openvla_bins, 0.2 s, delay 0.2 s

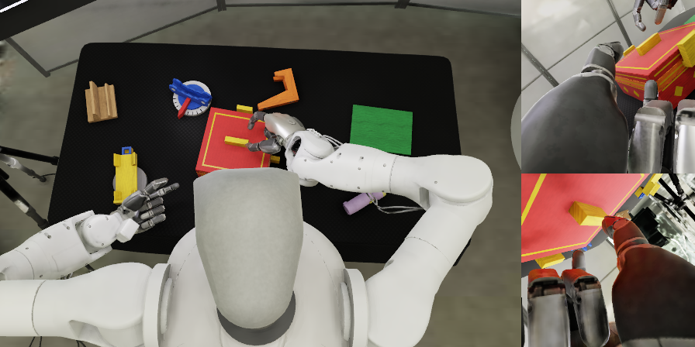R -25 -96 1165, -65 20 73, -13 92 -37, 40, tips -45 -72 200, -43 -122 201, -22 -79 98, -2 -81 91, 17 -86 81. L -230 31 1122, 83 -54 -13, 30 23 93, 48, tips -47 69 197, -47 128 198, -24 80 97, -4 80 92, 15 86 82. Camera 1218, 0 -31 -95

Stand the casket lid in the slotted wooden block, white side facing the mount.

123 130 133 128 128 128 104 128 128 128 128 128 128 128 128 128 128 128 128 128 128 128 128 128 128 128 128 128 125 128 128 128 128 128 128 128 128 128 128 128 128 128 128 128
